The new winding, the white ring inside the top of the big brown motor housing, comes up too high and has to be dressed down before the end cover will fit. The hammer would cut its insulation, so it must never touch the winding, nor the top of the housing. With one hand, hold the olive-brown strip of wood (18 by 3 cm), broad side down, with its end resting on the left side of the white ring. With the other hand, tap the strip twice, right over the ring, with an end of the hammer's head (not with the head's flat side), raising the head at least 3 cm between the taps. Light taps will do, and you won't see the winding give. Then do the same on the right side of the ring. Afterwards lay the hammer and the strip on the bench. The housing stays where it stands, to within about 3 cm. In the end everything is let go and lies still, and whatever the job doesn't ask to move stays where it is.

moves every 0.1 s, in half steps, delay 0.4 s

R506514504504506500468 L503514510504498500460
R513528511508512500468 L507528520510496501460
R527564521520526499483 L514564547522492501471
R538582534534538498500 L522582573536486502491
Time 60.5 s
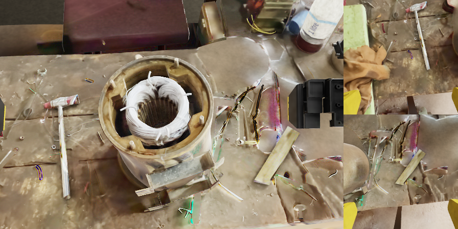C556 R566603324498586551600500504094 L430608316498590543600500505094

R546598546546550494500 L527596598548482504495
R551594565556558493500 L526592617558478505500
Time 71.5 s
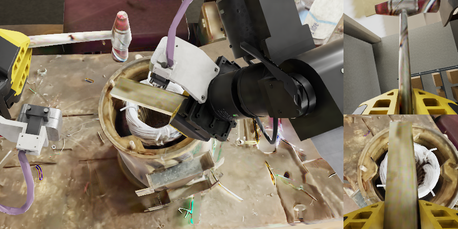C556 R510601321452579539540479589033 L462573323546495589481597515013

hold
hold
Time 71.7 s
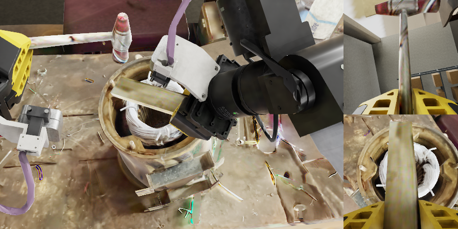C556 R510601321452579539540480590033 L462574323546496589481597514013

hold
hold
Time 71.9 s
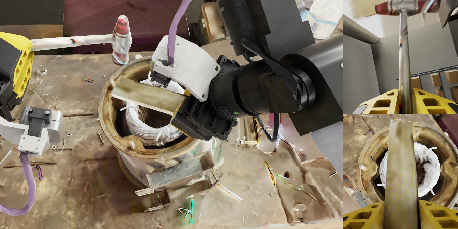C556 R510601321453579538540481590033 L462575323546496589481597514013

hold
R500516504496502498490 L500510502496500500490
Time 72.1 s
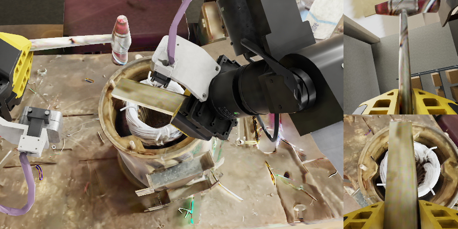C556 R510601321453579538540481590033 L462575323546496589480597514013

R500532506490502495490 L498518506494498500490
R500552508484502493490 L496530508492498500490
R500568508480502491490 L495542510488498499490
R500566504480502491490 L495554510486498499490
R500554502484500491490 L495560510484498499490
R500532500492500496490 L497580512480498499490
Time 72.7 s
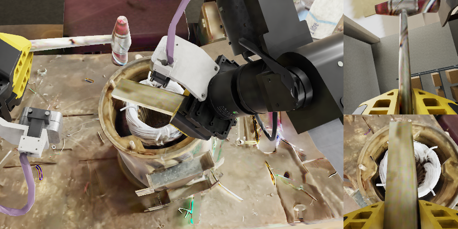C556 R510602322453580537540482590033 L462575323546497589480597514013

R502530496492502494490 L497596514474498499490
R504528496492502494490 L497628520466500498490
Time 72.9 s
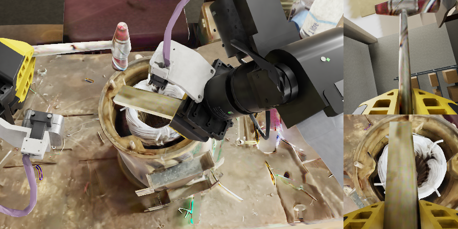C556 R510607323455583533540485591033 L461579324545499589480597511013

R506528494492502494490 L497648526458500498490
R506526494492502494490 L497566514480500499490
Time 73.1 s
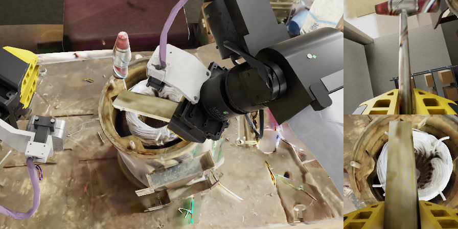C556 R509609323455584532539487591033 L461584324545503589481598507013

R506524494492502494490 L500488496500500502490
R506522492492502494490 L503424484514500503490
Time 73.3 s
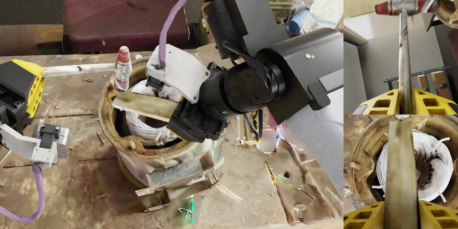C556 R509609323455584532539487591033 L461591325545509589481598500013

R508520492492502494490 L503372478526500503490
R508518492494502494490 L503430488514500503490
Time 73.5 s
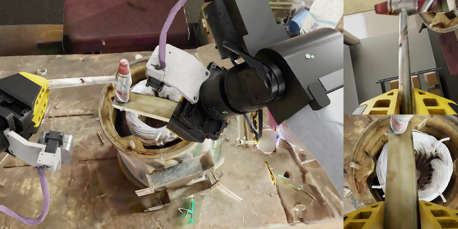C556 R509609324455584532539486591033 L461597326545512589482598496013

R508516492494502494490 L502514500496500500490
R508516490494502494490 L501618518468500498490
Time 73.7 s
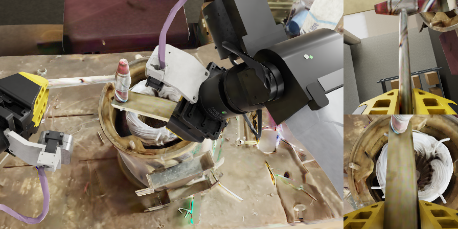C556 R509609324455583532539486591033 L460597326545512589482598496013

R508514490494502494490 L500676532450500497490
R510514491494502494490 L501584514474500499490
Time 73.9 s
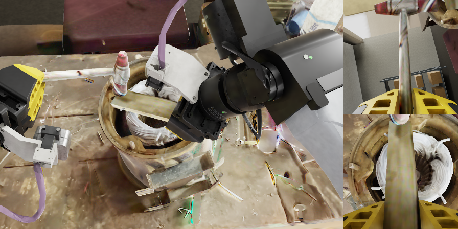C556 R509609324455583532539487591033 L460589325544507589481598502013

R510514491494502494490 L504480496500502500490
R510514491494502494490 L505422482514502503490
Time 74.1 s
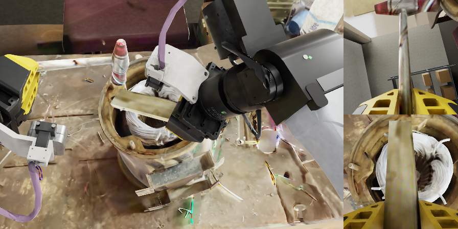C556 R509610324455583532539487591033 L461588324544505589481598504013

R508514490494502494490 L503370480526500505490
R510482491494502494490 L507364482526500503490
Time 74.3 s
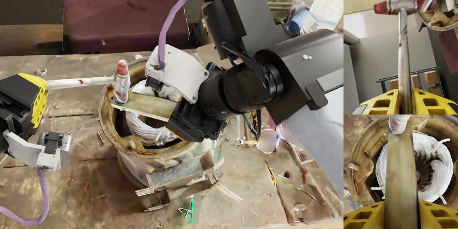C556 R509610324455583532539486591033 L460598326544512589482598496013

R512450491494502496490 L509388486520500501490
R528418493500502498490 L522432495504502498490
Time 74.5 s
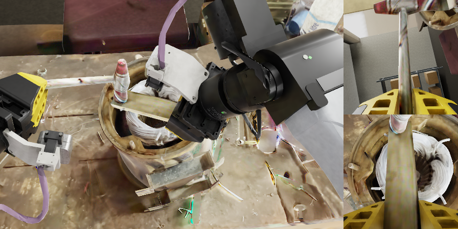C556 R509610324455583532539486591033 L460597326544512589482598496013

R540400494506502500490 L536458504492502496490
R568410493514500505490 L562468505488500493490
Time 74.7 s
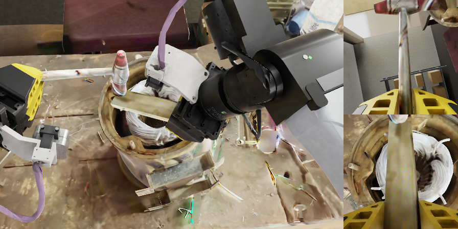C556 R509610324455583532539487591033 L460588325544507590481598502013

R583428490518496505490 L576474506490498492490
R589466486518492507490 L578506510487494489490
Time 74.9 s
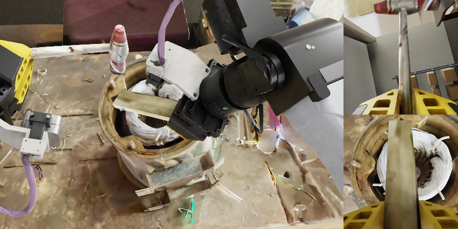C556 R510607323457585530539488591033 L461578323545499590480597511013

R583478482524488509490 L570522510489488489490
R555494483525484511490 L543532512493484490490
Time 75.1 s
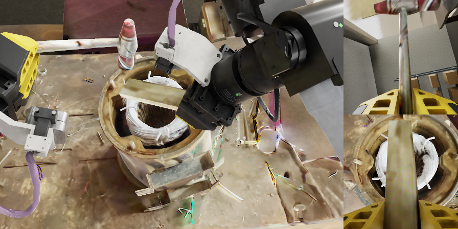C556 R514599324458585532542487590033 L465574323547499588480597511013

R530504492527482511490 L525542515495482490490
R502494504527482511490 L505530518496484492490
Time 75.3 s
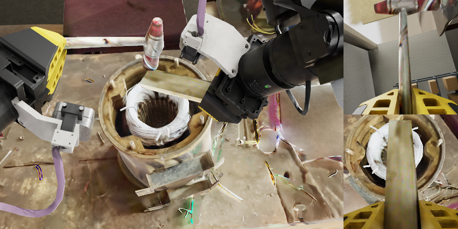C556 R523597325460585534545485588033 L474574323551501586481598510013

R487480515526484509490 L491504516503486490490
R483464519526488509490 L492478510507490488490
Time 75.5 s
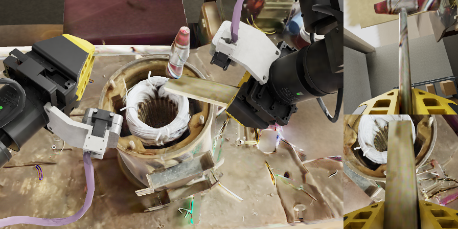C556 R532598323461585535546485587033 L482576323553503585482598507013

R483462515524490509490 L498472504509494488490
R485464511520492509490 L498476502506496490490
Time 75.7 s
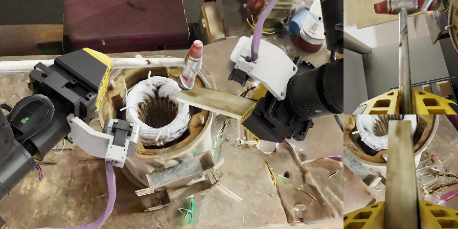C556 R535602320460584535545485588033 L485582323551507586481598503013

R486466509518494509490 L500480500504498492490
R490470505516494507490 L502484500504500492490
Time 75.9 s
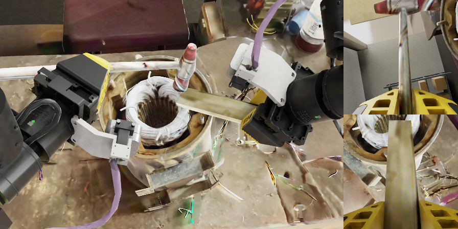C556 R535603320459584536543483589033 L484584324547508588481598501013

R494474504512496505490 L502488500
R496482504508498502490 L502490500
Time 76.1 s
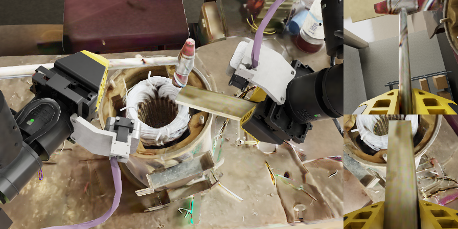C556 R535602321458583537542482589033 L483583325546506588482598502013

R498490504
hold
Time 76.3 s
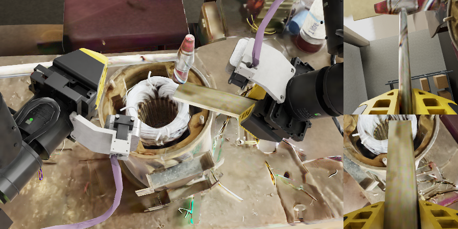C556 R534601322456581539541480589033 L483582325546505589483599503013

hold
hold
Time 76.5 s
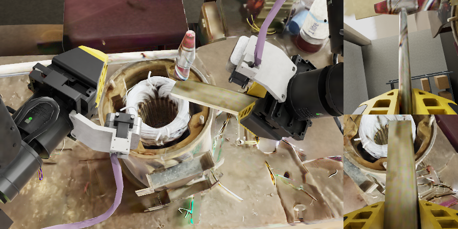C556 R533599322454579541540478589033 L483581325546503589485599504013

hold
R502518500492502500490 L500506504498500502490
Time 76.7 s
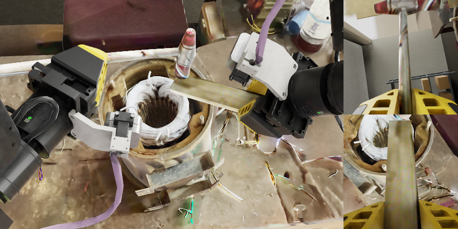C556 R533598322454578542540476589033 L483581325546502589486599505013

R502534502486502499490 L500508508496498502490
R502556504478502497490 L499514510496498504490
R502574506470500496490 L499518512494498504490
R502576508470500496490 L497524510494498504490
R502568508474502497490 L498530508492498504490
